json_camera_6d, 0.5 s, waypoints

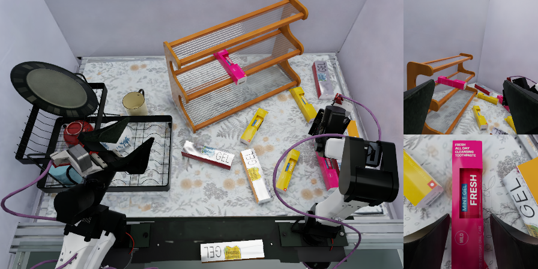R 452 -17 1061, 41 -34 84, 88 40 -27, 54. L -155 -9 680, 49 -85 -18, 71 52 -47, 91. Camera 941, -2 -50 -86
{"right": {"position": [0.452, -0.017, 1.061], "rotation": [0.243, -0.851, -0.465, 0.877, 0.397, -0.269], "gripper": 0.054}, "left": {"position": [-0.155, -0.009, 0.680], "rotation": [-0.495, -0.101, -0.863, 0.715, 0.517, -0.470], "gripper": 0.091}}

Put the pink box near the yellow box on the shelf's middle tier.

{"right": {"position": [0.452, -0.017, 1.064], "rotation": [0.237, -0.851, -0.469, 0.882, 0.391, -0.263], "gripper": 0.055}, "left": {"position": [-0.155, -0.009, 0.679], "rotation": [-0.495, -0.100, -0.863, 0.715, 0.517, -0.470], "gripper": 0.091}}
